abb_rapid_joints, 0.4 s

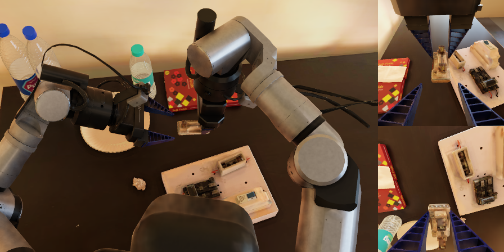R joints -119 -31 78 -51 -113 96 40, 439 -3 152, 0 3 -100, -98 -18 0, 36. L joints -45 58 -13 -98 112 69 136, 427 76 152, 16 -89 -43, -98 -18 0, 64. Camera -41 -34 994, 49 7 -87, 14 -99 0
T_ROB_R: MoveAbsJ [-118.9,-31.4,77.5,-51.0,-112.6,95.8,39.8], vmax, fine, tool0;
T_ROB_R: g_MoveTo 36.0;
T_ROB_L: MoveAbsJ [-45.2,58.2,-12.6,-98.5,111.8,69.1,135.8], vmax, fine, tool0;
T_ROB_L: g_MoveTo 64.4;

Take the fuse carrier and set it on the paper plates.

T_ROB_R: MoveAbsJ [-118.9,-31.5,77.4,-51.0,-112.6,95.8,39.8], vmax, fine, tool0;
T_ROB_R: g_MoveTo 0.3;
T_ROB_L: MoveAbsJ [-47.9,55.8,-15.7,-98.7,109.1,67.3,133.7], vmax, fine, tool0;
T_ROB_L: g_MoveTo 10.9;
